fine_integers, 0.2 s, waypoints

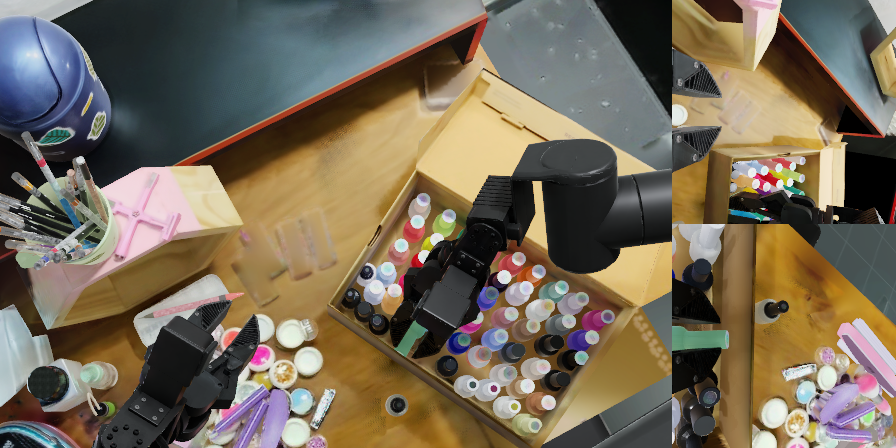R 271 39 48, -32 49 -81, 83 56 1, 23. L 358 218 219, 41 -58 -71, -82 -57 -1, 28. Camera 220 161 1203, 19 -9 -98, -42 -91 0
27062,3904,4830,-12057,-22689,-3973,2316,35807,21789,21870,23201,-12187,9714,2847

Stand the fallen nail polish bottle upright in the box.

27072,3904,4790,-12072,-22722,-3954,2278,35812,21783,21860,23216,-12186,9701,2900
